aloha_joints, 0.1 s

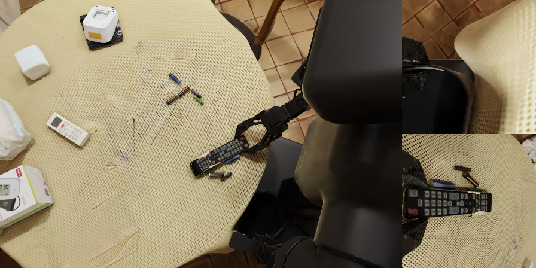R joints 24 -48 54 -115 -10 8 -15, 141 -38 17, 50 58 -64, 76 -64 1, 49. L joints 54 13 -3 -111 19 45 11, -27 250 -117, 9 0 -100, 0 -100 0, 4. Camera 193 195 955, 9 -23 -97, -93 -36 0
[0.945, 0.228, -0.046, -1.944, 0.337, 0.792, 0.197, 0.04, 0.418, -0.838, 0.940, -2.006, -0.175, 0.146, -0.263, 0.51]

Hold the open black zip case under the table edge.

[0.890, 0.217, -0.060, -1.948, 0.342, 0.850, 0.213, 0.00, 0.426, -0.808, 0.987, -2.004, -0.126, 0.162, -0.269, 0.05]
